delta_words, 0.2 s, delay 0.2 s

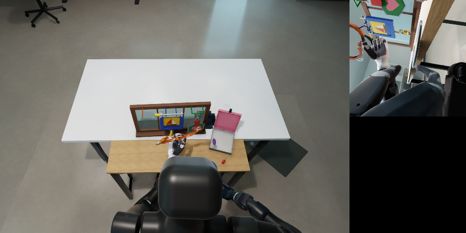R 244 1187 371, -71 -8 70, 4 99 16, 26, tips 1 90 168, 1 138 181, -12 97 120, -32 101 120, -51 103 118. L 65 971 523, 77 -57 27, -42 -15 89, 12, tips -13 113 154, -13 153 160, 5 116 106, 20 117 104, 41 119 104. Camera 1200, 1 83 56, 100 -1 0

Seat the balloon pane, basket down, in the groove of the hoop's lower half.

R right 8 down 13 near 1 tipnear 6 cw 6 tipleft 2 open 6t500500500i500499500 L right 0 tipaway 0 close 12t500499500m500500500
